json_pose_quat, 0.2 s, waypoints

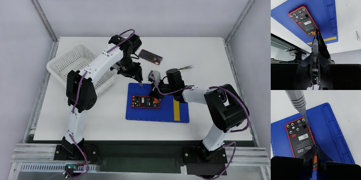R 318 -54 40, 31 77 -56, 90 -42 -8, 8. L 330 11 158, -5 -21 -98, 92 -39 3, 14. Camera -157 15 946, 48 1 -88, 2 -100 -1
{"right": {"position": [0.318, -0.054, 0.040], "rotation": [0.280, -0.754, -0.459, -0.378], "gripper": 0.008}, "left": {"position": [0.330, 0.011, 0.158], "rotation": [0.074, 0.829, 0.549, -0.080], "gripper": 0.014}}

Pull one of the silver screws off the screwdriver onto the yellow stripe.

{"right": {"position": [0.331, -0.095, 0.048], "rotation": [0.218, -0.798, -0.438, -0.353], "gripper": 0.005}, "left": {"position": [0.321, 0.012, 0.149], "rotation": [0.058, 0.827, 0.559, -0.013], "gripper": 0.000}}
